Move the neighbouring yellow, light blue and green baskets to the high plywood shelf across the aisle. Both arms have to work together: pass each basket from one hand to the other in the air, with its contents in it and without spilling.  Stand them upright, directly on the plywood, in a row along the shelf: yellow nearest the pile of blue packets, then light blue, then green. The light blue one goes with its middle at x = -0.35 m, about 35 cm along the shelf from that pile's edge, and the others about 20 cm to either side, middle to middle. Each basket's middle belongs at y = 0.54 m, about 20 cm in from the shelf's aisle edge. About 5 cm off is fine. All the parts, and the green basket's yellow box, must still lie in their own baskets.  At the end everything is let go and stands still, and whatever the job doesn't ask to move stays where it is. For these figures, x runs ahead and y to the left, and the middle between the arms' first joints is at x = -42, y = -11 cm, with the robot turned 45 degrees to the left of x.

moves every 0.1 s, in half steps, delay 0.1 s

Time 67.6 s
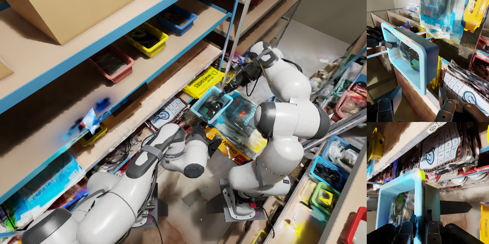C562 R554717409426562473544574551017e586629319 L520705358513557581456577453060e429634233

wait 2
L502504508498500498500
L505510514498502498500
L508520534496506496500
L513530551494510492500
L515536563493512490500
L517540565492512492500
L518532547494510494500
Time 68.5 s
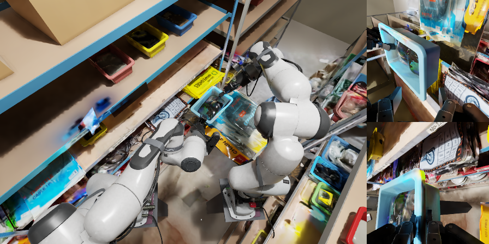C562 R554717409426562473544574551017e586629319 L520709365517558579456577454060e434632237

L522528537496508494500
L524522531498506494500
L519518525500504496500
L517516523
L515514521
